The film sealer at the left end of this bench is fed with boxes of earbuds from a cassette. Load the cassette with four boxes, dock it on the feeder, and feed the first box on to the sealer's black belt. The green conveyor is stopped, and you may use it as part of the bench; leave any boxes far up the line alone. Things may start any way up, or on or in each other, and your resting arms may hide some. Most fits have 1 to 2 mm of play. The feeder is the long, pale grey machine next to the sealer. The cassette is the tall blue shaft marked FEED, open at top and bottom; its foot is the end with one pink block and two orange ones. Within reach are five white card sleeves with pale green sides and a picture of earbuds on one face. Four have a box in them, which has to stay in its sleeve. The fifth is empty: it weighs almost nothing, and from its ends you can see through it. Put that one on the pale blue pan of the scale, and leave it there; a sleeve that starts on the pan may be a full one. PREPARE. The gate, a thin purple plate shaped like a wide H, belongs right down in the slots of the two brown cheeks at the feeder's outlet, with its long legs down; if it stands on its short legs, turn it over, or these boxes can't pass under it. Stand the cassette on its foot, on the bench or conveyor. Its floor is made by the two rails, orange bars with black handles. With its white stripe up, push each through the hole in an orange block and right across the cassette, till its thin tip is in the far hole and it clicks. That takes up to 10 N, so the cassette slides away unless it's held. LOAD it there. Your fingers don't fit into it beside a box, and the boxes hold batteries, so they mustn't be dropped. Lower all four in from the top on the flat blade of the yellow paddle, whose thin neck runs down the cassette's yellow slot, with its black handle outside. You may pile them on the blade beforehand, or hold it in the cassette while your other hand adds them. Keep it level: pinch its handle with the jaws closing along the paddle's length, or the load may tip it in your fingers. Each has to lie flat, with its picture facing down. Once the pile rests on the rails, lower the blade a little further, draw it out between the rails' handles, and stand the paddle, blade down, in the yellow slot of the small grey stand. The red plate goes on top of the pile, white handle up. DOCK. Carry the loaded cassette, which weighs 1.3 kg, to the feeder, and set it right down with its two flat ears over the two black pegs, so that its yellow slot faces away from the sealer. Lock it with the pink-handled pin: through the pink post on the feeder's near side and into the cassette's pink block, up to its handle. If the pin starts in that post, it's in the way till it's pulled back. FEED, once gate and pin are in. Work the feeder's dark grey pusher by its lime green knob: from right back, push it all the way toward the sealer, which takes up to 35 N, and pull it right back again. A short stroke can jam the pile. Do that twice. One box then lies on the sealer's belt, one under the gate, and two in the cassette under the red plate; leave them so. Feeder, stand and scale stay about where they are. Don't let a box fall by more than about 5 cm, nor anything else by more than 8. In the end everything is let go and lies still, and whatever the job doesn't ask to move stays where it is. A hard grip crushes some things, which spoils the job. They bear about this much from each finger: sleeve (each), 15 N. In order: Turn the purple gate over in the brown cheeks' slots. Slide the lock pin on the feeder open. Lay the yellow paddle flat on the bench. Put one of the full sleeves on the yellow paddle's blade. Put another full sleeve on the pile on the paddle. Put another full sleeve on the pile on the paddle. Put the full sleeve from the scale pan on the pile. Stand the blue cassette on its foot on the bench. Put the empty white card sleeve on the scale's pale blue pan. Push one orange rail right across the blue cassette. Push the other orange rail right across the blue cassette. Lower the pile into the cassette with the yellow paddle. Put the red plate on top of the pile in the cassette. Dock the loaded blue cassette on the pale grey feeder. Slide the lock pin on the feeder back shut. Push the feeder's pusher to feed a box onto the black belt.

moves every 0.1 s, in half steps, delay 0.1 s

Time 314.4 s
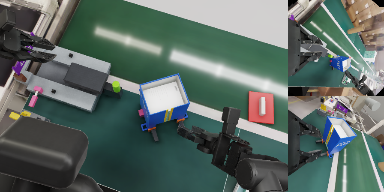C570 R536767320453572551585552505054e568681214 L429728371574566514519499402029e321678305

R566508507503506489500
R579508510505506488500
R554504508504504493500
R554506508504504491500
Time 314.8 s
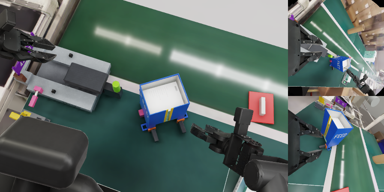C570 R548768321460574554589546503054e568681213 L429728371574566514519499402029e321678305

R565508510505506488500
R576510513505506488500
R549508506502504493500
R552510507502504491500
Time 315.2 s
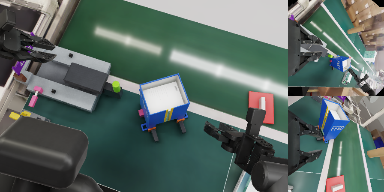C570 R560769323467574558592539502054e568681213 L429728371574566514519499402029e321678305

R563514512503506489500
R574516513503506487500
R547514506500504492500
R548514508502504491500
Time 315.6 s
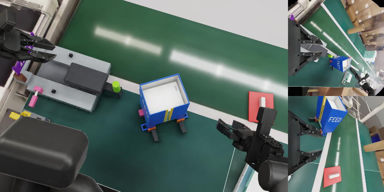C570 R572770326474575561595533500054e569681215 L429728371574566514519499402029e321678305

R559518513503504489500
R572522514503506487500
R548516508500504492500
R546520510500504492500
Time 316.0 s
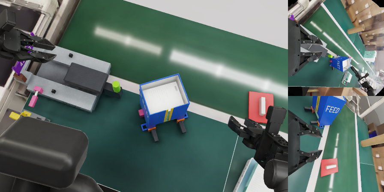C570 R584773329482575564597525497054e570681219 L429728371574566514519499402029e321678305

R557524518503504489500
R567528517503506487500
R545524507500504492500
R544526511501504489500
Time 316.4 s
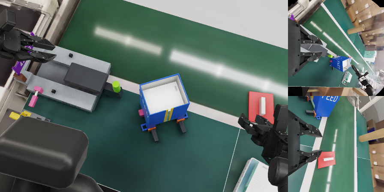C570 R594776333490574566598519494054e571681225 L429728371574566514519499402029e321678305

R553534519503504487500
R557540520502504485500
R540532512499504490500
R529532509500504492500
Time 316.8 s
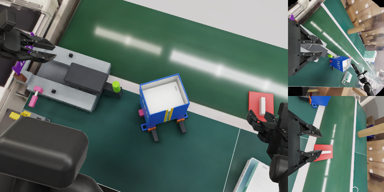C570 R604781337498573568599510492054e573682232 L429728371574566514519499402029e321678305

R528530511502502491500
R522532506500502494500
R520528505500502494500
R516522504
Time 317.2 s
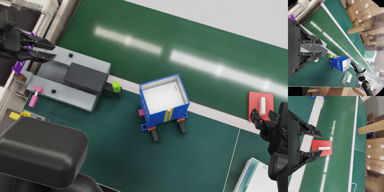C570 R610785340503571570599505490054e573684237 L429728371574566514519499402029e321678305

R511520501499502496500
R511516501
R509516502499500496500e500500523
R511514503
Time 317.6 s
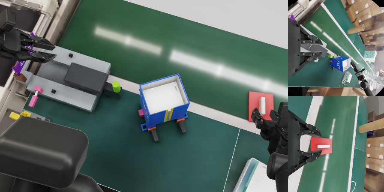C570 R612788342506571570599503489054e573685241 L429728371574566514519499402029e321678305

R511512503501500496500
R509508504
R503510495
R501506496
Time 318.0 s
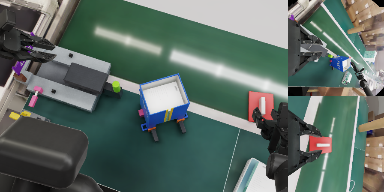C570 R614789343507570571599501489054e573686244 L429728371574566514519499402029e321678305

hold
hold
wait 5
R502512516500500500488
R503522528500500500488
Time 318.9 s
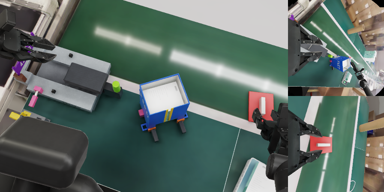C570 R614790343507570571599501489053e573686245 L429728371574566514519499402029e321678305

R499526529500500500491
R500516515
R501514510
R503512512
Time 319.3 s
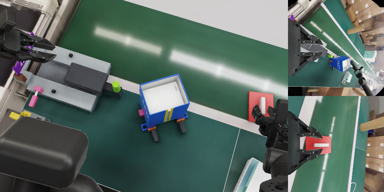C570 R614794347508570571599501489044e572689251 L429728371574566514519499402029e321678305

R500512515
R501512510498500499500
R501512510
R501510512
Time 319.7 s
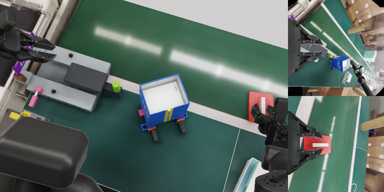C570 R615797349508571570599500489044e571691254 L429728371574566514519499402029e321678305

R501510510
R500506508
R501502504
hold
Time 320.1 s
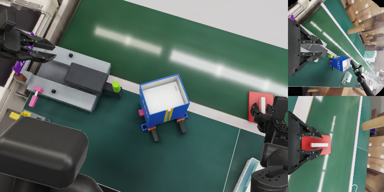C570 R615799350508571570599500489044e570693256 L429728371574566514519499402029e321678305

hold
hold
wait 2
R498500501500500500460
R498500501500500500460
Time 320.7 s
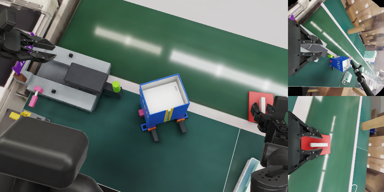C570 R615798350508571570599500489039e570693257 L429728371574566514519499402029e321678305

R500500500500500500467
R500500500500500500486
R500500500500500500485
R500500500500500500485
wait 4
R501474498 L514498498502498499500
R505448497 L528496495
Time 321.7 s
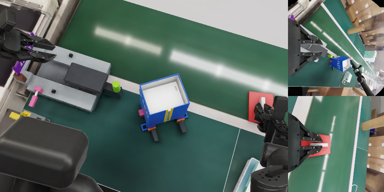C570 R614798350508571570599500489016e570692256 L429728371574566515520500402029e322678306

R492430500502490499490 L531496492
R469430502502476499490 L526498495502500501500
R463440502502474499490 L520500497
R467440501502476499490 L519500495
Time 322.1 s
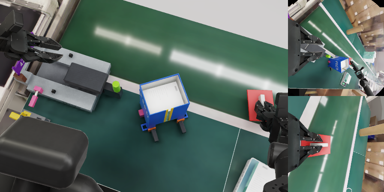C570 R610787349500572570600500500016e572685249 L434728370574566516521501402029e323677309

R458440499502474499490 L522500496501498502500
R465444501502476499490 L519502495
R463444502502476499490 L521502492
R459442501502474499490 L521502494
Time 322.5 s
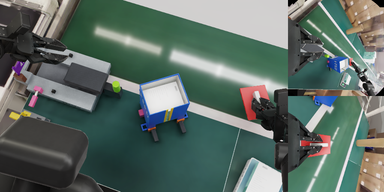C570 R602777349487572569598500518016e573681243 L439728369573566517522501402029e325677313

R462444504502476501490 L519502495
R460444505504474499490 L519504495499498502500
R453444502502472499490 L520504497
R459452503502476499490 L518502497
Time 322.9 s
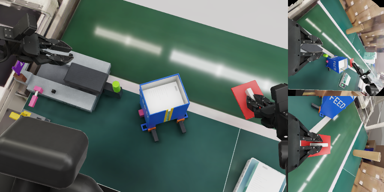C570 R593767348474572565593500537016e573678239 L443728368572567517522501403029e327676316

R458452505504476499490 L518504499499498502500
R451450501502472499490 L522506496
R459456501502476499490 L517504495
R456456506502474499490 L517506495
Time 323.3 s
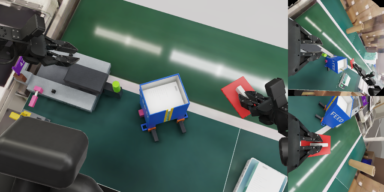C570 R584758348463572559584500554016e573677237 L447729368572568517523501403029e329676320

R447458502500470500490 L521508494498498501500
R452460507502474499490 L519506493
R450462505502474499490 L521506494
R442462499502468499490 L526506495498498501500
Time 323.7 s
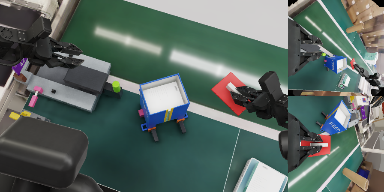C570 R574751347452572551573500569016e573675238 L451730367571568518524500403029e332675323

R453466504502476499490 L521504494
R453470502502476499490 L520504497
R441472497500468500490 L524504496500498500500
R455476502500476500490 L521504494
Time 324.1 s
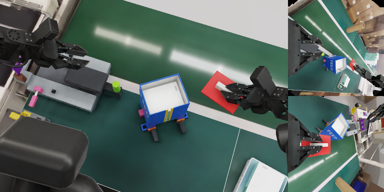C570 R563745347443571540558500582016e573674241 L455730366571569518525500403029e334675327

R455478504500476500490 L521502494500498500500
R444476498500468500490 L526504495
R455480502501476498490 L521502494
R456484499501476498490 L520502497498498501500
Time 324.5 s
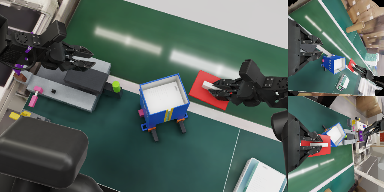C570 R554741346436571529542501591016e573672245 L459731365570569519526500403029e337675330

R441482497500468500490 L526502497
R455486502500476500490e495480535 L522502496
R454490500500476500490e492482539 L520502497
R443490497500468500490 L526502497500498500500
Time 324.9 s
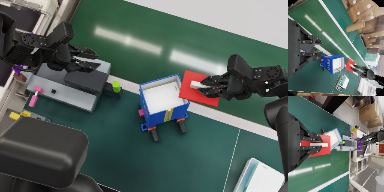C570 R544738346432571518526500597016e572669251 L463731364570569519526500404029e341674333

R456492499500476500490 L522502496e519488516
R456498499500476500490 L522502496498498501500e519488516
R443498497500468500490 L524500498
R425500497500460500490 L532500496
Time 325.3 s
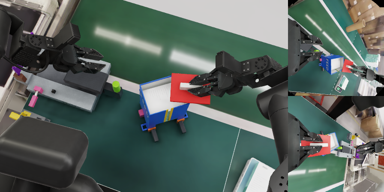C570 R534737345430571503504500600016e570667260 L468732364569570520528500404029e345673337

R433504497500464500490 L530500496500498500500
R456506497498476501490 L520502497
R467508499500482500490 L516502498
R468510498500482500490 L515502500
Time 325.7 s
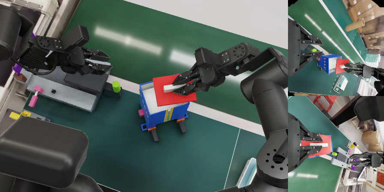C570 R522737344431571487482500598016e567667270 L473732363568570521529500404029e349672340

R468510496500482500490 L515502496
R475508498500486500490 L512502497500498500500
R481506499500488500490 L510502499
R487504499500492500490 L508502500
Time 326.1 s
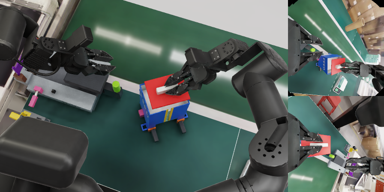C570 R516739344433571480471500596016e565668275 L475732362568570521529501404029e352672342

R494508500 L510500499
R498510501 L512498499
R500512500 L515498500
R500514500 L515496502500498500500
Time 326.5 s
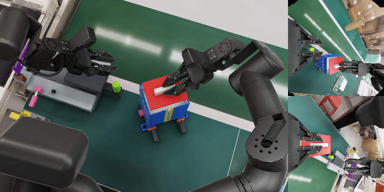C570 R515740344433571478469500595016e564669277 L477732362568570521529500404029e353672343

R500512500 L515496500
R500508500 L508496500
L505496503
L503496503
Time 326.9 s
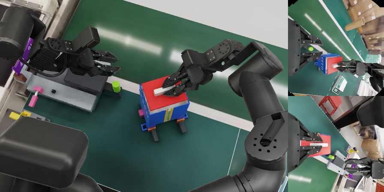C570 R515742344433571478469500595016e564670277 L479732362567571521530500405029e355672344

L502496501
hold
L502496501
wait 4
R500506500
R501512502499502502490
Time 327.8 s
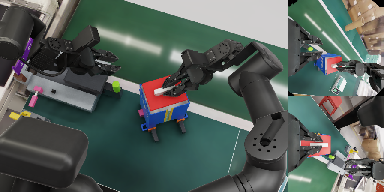C570 R515742344433571478469500595016e564670277 L479732362568570522530500405029e356672344

R502518501
R502522499
R500526500
R499528498
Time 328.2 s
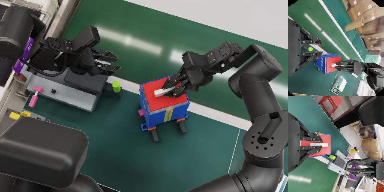C570 R515746344432570479470500595016e563672278 L479732362568570522530500405029e356672344

R499530498
R499530498
R499526498
R500516500
